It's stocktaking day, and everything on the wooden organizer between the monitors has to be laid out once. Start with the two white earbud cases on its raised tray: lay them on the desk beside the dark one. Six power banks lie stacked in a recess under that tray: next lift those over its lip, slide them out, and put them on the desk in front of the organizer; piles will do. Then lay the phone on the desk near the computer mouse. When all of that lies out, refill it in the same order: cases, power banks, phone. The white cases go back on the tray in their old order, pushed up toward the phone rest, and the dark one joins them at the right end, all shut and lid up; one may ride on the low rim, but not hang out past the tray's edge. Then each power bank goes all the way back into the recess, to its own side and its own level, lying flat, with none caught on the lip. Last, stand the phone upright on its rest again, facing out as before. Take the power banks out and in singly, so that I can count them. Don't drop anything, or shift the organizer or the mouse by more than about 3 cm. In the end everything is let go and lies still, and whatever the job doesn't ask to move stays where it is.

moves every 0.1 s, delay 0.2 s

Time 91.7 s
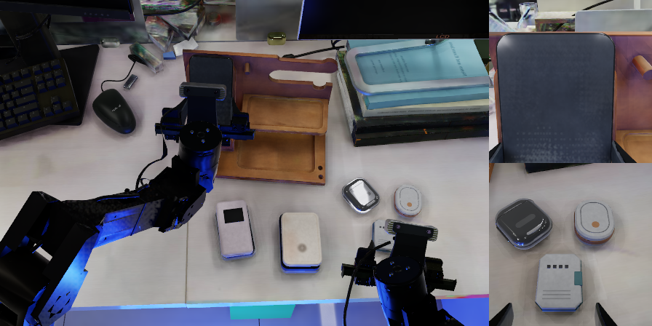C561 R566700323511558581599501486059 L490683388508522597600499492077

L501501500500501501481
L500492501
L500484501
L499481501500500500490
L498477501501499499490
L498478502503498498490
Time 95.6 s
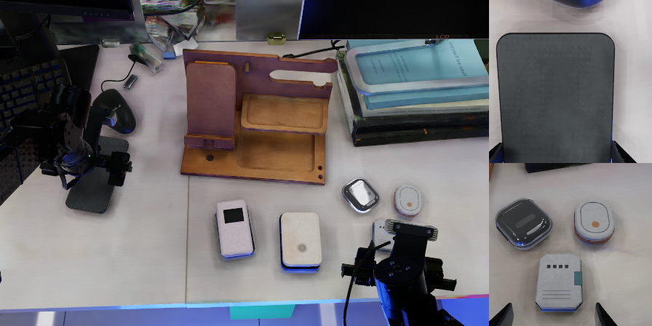C561 R566700323511558581599501486059 L437710362504597525598501483077

L502509490495501499514
L502509490495501499512
L502509489494501499509
L502510487493501500500
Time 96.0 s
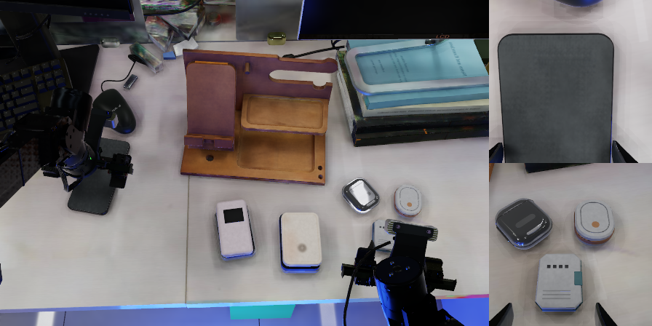C561 R566700323511558581599501486059 L437710363504596526598501483086

L501509489494501500500
L500506493497501500500
L500504496
L500492496499500500500
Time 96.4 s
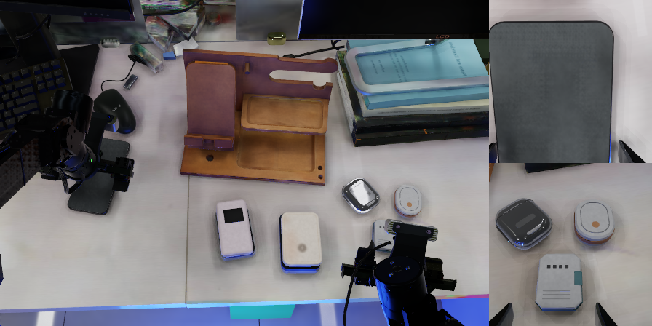C561 R566700323511558581599501486059 L437712361504597523598500482087

L500481497501499500500
L498471497
L497463501505499500500
L498468499504499500500
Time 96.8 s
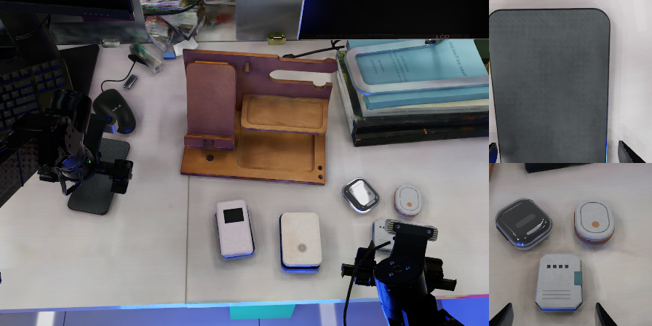C561 R566700323511558581599501486059 L437707359505597522598500481087

L498475497
L498485498
L499492500
L499495502
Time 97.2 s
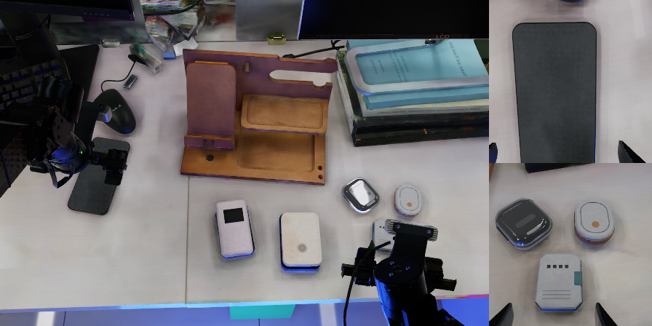C561 R566700323511558581599501486059 L437699358505597524598500481087

L499495503
L499495503
L499495503
L499496502
L499497501
L499498501
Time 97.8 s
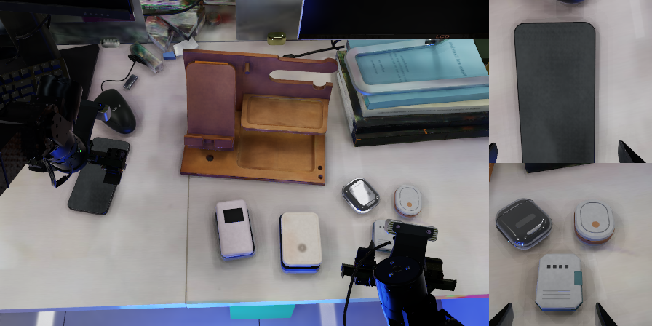C561 R566700323511558581599501486059 L437698358505597525598500482087

hold
hold
hold
R502509508
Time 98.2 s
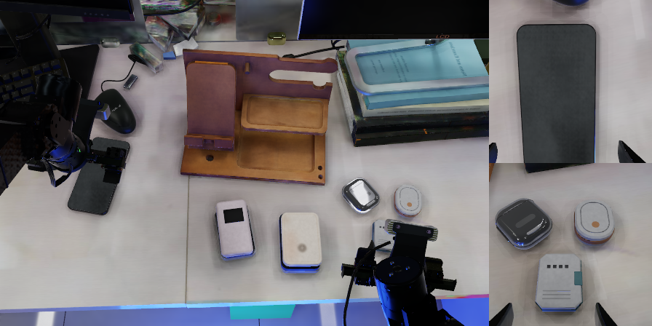C561 R566700323511558581599501486059 L437698358504597525598500482087

R503517517
R502516519
R500510519502498501500
R500508516
R500508514
